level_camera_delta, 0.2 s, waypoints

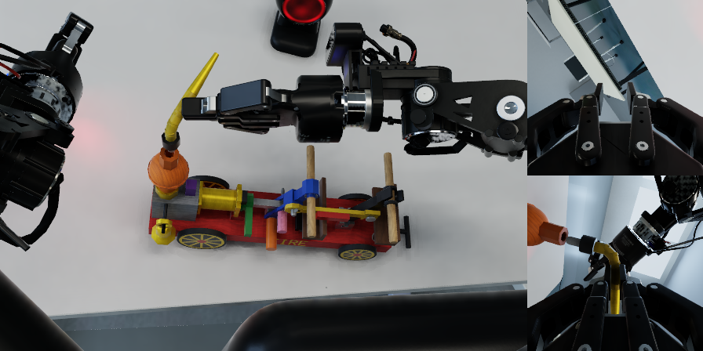R 19 587 352, -99 15 -1, -14 -96 -26, 11. L -137 640 471, 2 47 88, -50 77 -40, 31. Camera 883, 15 89 42, 99 -16 0

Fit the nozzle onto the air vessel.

R500500500499499502489 L500500500500500500501
